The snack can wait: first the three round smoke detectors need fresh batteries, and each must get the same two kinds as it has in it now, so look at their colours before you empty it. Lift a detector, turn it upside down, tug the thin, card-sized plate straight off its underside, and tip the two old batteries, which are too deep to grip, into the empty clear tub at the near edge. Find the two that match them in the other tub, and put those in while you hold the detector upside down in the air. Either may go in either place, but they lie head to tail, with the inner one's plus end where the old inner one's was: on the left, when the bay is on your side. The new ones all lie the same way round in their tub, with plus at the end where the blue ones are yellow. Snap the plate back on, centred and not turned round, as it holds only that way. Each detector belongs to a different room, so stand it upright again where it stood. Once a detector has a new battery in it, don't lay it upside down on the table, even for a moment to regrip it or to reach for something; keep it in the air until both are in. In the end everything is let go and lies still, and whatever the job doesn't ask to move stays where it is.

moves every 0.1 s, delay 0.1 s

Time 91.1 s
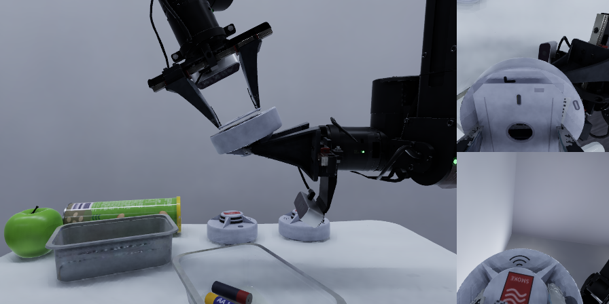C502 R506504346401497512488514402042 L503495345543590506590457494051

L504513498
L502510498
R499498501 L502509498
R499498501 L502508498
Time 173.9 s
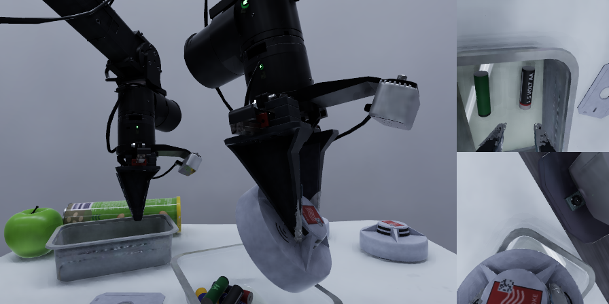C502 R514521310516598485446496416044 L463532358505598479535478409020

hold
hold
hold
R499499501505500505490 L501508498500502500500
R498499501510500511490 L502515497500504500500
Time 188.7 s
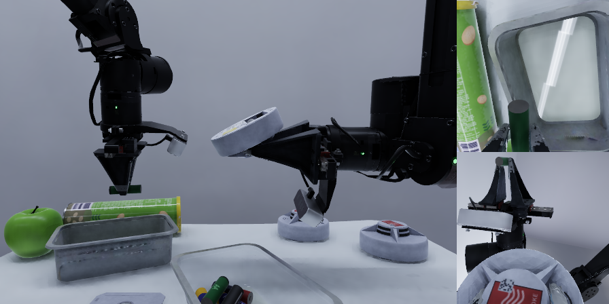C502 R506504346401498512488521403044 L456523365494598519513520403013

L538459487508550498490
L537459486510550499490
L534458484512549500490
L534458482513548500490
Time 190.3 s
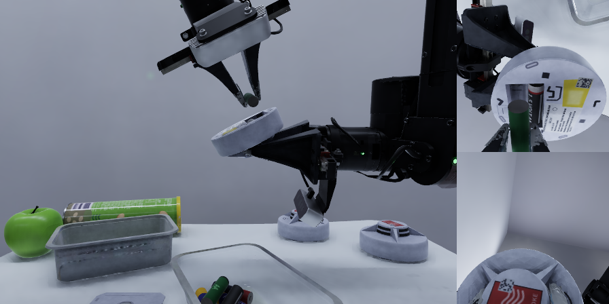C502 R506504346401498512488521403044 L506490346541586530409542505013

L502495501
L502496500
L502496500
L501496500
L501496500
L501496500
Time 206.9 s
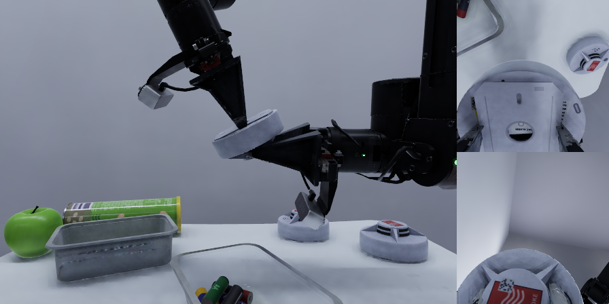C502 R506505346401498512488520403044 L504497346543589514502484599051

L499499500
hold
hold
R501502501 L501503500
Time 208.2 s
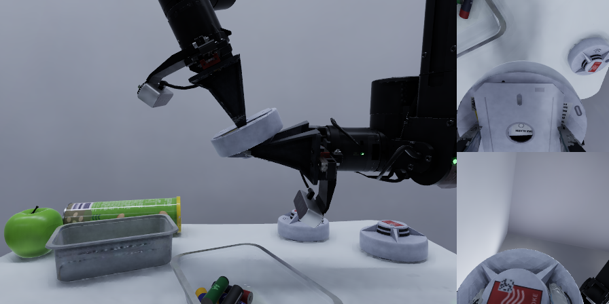C502 R505505346401498512488520403044 L504497346542590513502485599059

L500499498
L496492497
L493485497
L481478498
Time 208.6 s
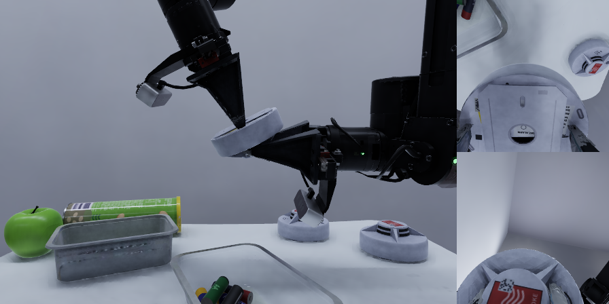C502 R506504346401498512488521403044 L503496345542590512502486599068

L471474501
R496501508509504498490 L456481505
R493502516518508496490 L448490506
R489505528530514492490 L455496505
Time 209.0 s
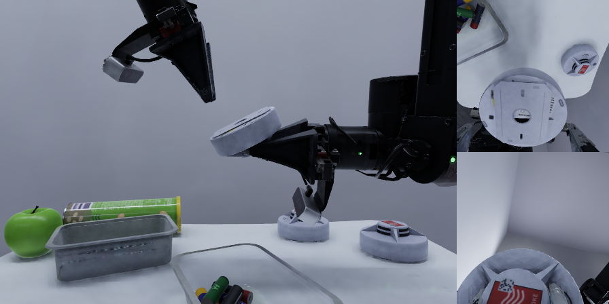C502 R505504348401498515485528405044 L491488346542590513501486599068

R487508534538518488490 L466497504
R488510536542518483490 L484498501501503499500
R489512535542518479490 L495498499
R491515533540516474490 L500498499
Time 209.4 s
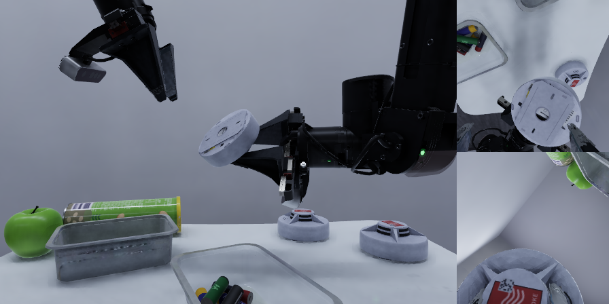C502 R500506360407502535476570433044 L479488348542590512501486599068

R492516530539514471490 L500497499
R494517527538512468490 L500498500
R495515526537511466490 L500498500
R496516523535509463490
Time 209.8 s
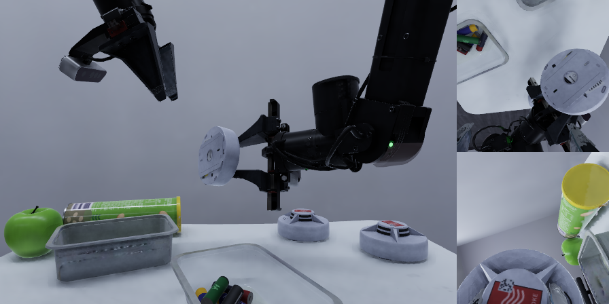C502 R497511372418513555499597476044 L479488348543590512502486599068

R498516521533507461490
R500516518530504459490
R501515517529503458490
R502515514527501456490
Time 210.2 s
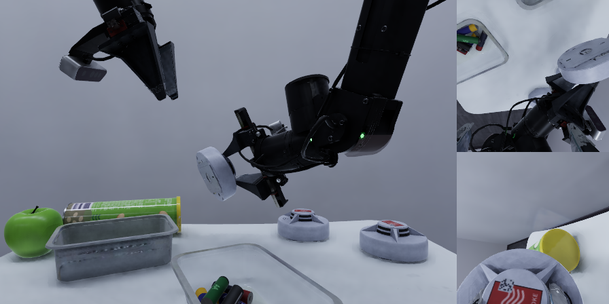C502 R496516380433525570546588512044 L480487348543589512502485599068

R502513513525500455490
R504513510522498453490
R506512508520497452490
R506516506517496457490
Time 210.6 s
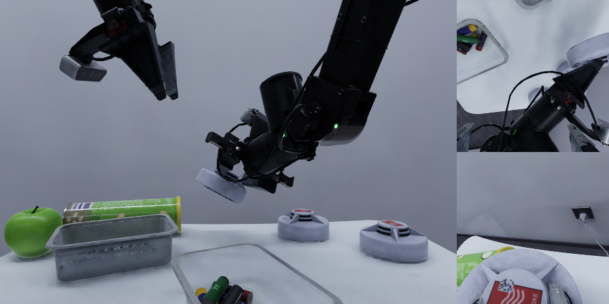C502 R497520384451537579584542533044 L480487348543589513502485599068

R505518505514496462490
R504531503508497476490
R502543501503498488490
R501538501501499496490
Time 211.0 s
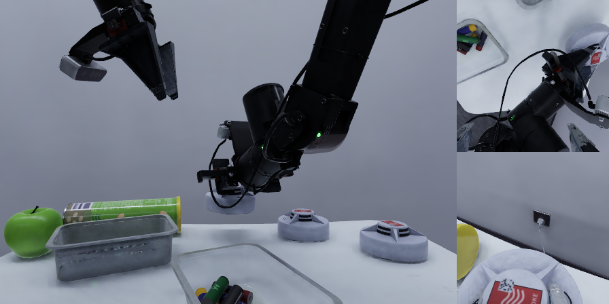C502 R499529385463543582592502540044 L480487348543589513502485599068

R500526502
R499511504503500501490
R499506503
R500503503
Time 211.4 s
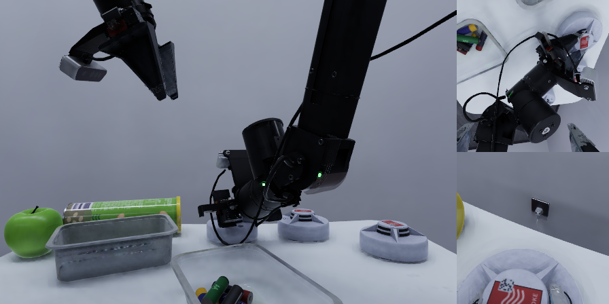C502 R499539385464544582591500541044 L480487348543589513502485599068

R500502502
R501502501501500500521
R501501501501500500521
R501502501500500499517
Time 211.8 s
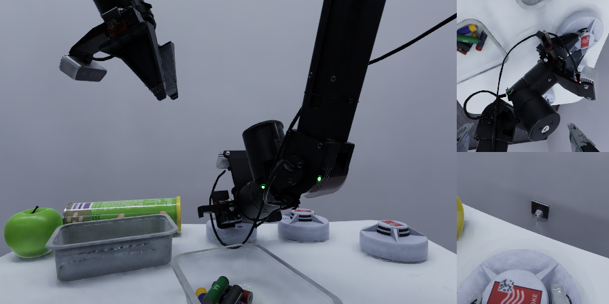C502 R499539385464542583591500540054 L480487348543589513502485599068

R502505499
R502505498
R501505499
R501504499
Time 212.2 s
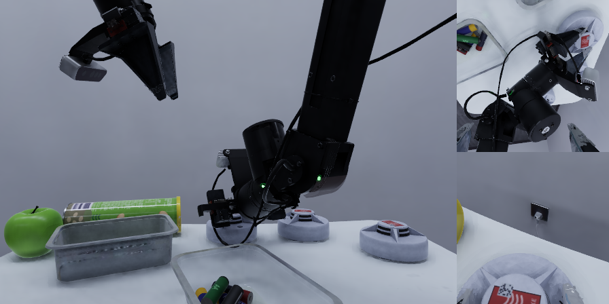C502 R499538386464542583591499540063 L480487348543589513502485599068

R501503499
hold
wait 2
R500495499
R500490499
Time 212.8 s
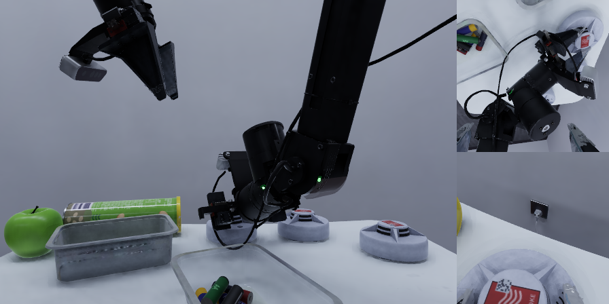C502 R499539386464543583591499540063 L480487348543589513502485599068

R503479493
R505469487
R506469485
R505473483
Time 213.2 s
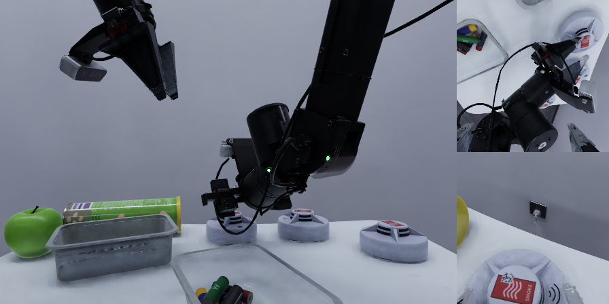C502 R501532382464544583592499540063 L480487348543589513502485599068

R503485489
R500493496
R499498499
R499498499
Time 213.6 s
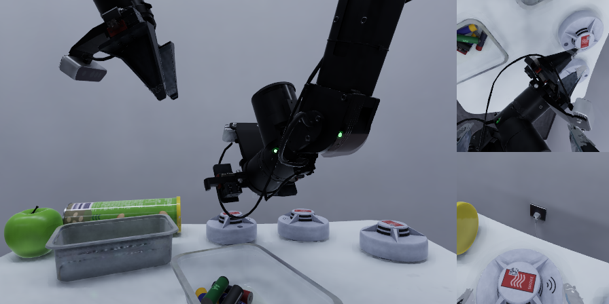C502 R502527379464543583591498540063 L480487348543589513502485599068

R499498499
R499498499
R499498500
hold
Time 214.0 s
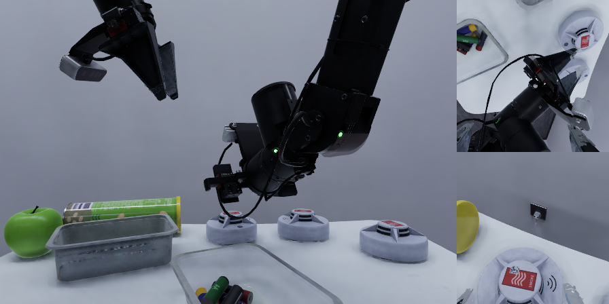C502 R502527379464544583591498540063 L480487348543589513502485599068

hold
hold
hold
hold
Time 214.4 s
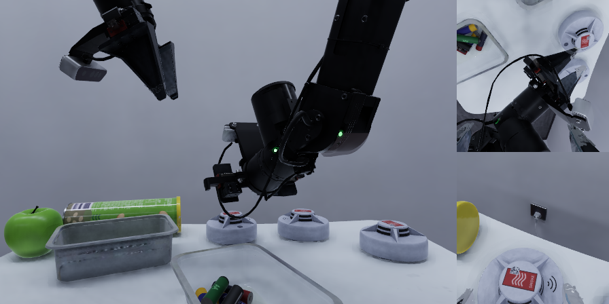C502 R502527379464543583591498541063 L480487348543589513502485599068

hold
hold
hold
hold
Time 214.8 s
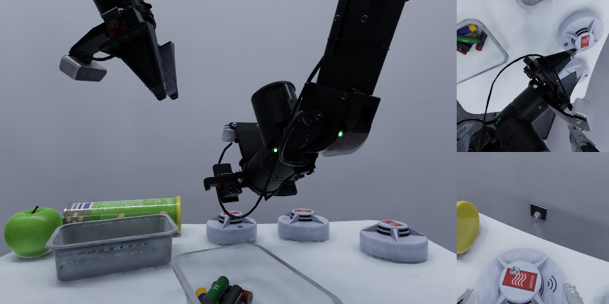C502 R502527379464543583591499541063 L480487348543589513502485599068

hold
hold
hold
hold
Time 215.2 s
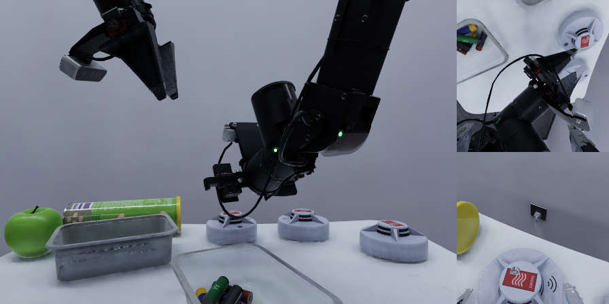C502 R502527379464543583591499540063 L480487348543589513502485599068

done
